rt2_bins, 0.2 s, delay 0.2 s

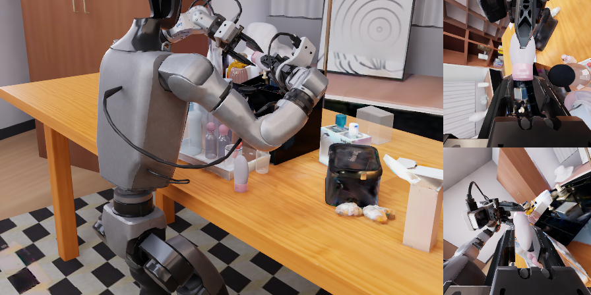R 304 -45 276, 26 96 9, 73 -14 -67, 26. L 315 10 278, 47 -73 -50, -62 14 -77, 30. Camera -593 -972 530, 59 73 -35, 78 -63 1

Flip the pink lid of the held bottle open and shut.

0 130 128 128 124 127 125 217 130 127 127 130 125 135 176
